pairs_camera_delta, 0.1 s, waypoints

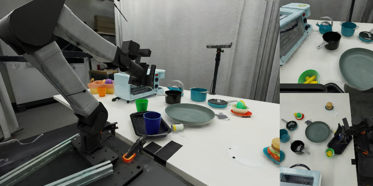R 29 -31 679, 50 18 85, 84 15 -52, 73. Camera 327, -3 -97 -26

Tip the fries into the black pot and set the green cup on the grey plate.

position x=-21 y=+32 z=+30 rotation rx=+5.2 ry=-4.6 rz=-5.4
